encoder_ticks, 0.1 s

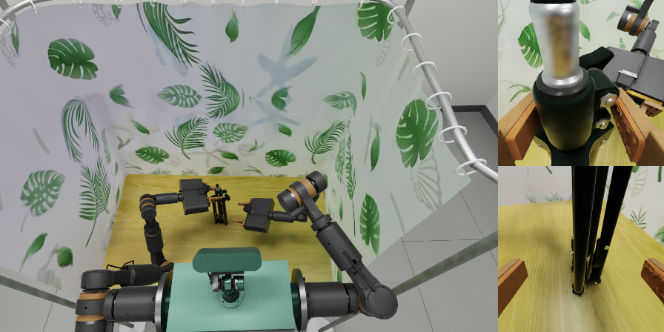R joints 16 122 -89 -95 135 -70 11, 398 -9 153, 27 91 -32, 96 -28 1, 72. L joints -108 -112 114 -132 -38 97 23, 429 66 270, 25 -93 -28, -96 -27 2, 38. Camera -158 -48 1303, 57 -1 -82, -2 -100 0
2229,3437,1037,968,3581,1251,2174,72,824,775,3344,548,1619,3149,2312,38

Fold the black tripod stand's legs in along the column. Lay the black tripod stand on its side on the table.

2277,3410,1047,909,3555,1244,2170,72,780,762,3351,554,1642,3199,2213,0
